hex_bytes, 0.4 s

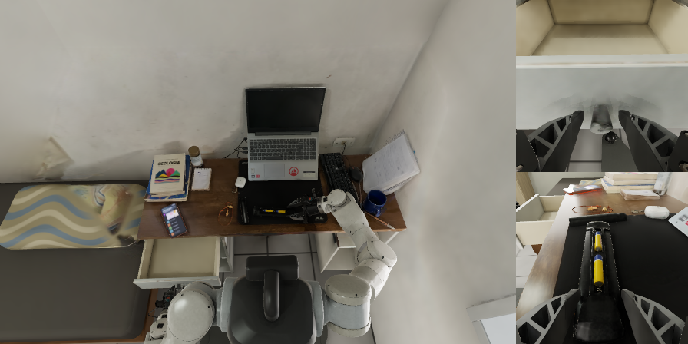R 149 1219 597, -85 53 7, 8 1 100, 47. L -358 1329 276, -1 60 80, 100 -1 2, 39. Camera 1239, 0 83 56, 100 0 0

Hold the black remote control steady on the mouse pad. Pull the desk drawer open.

7DB80A80E8988067ACB147FC7FD7F88008008007E2
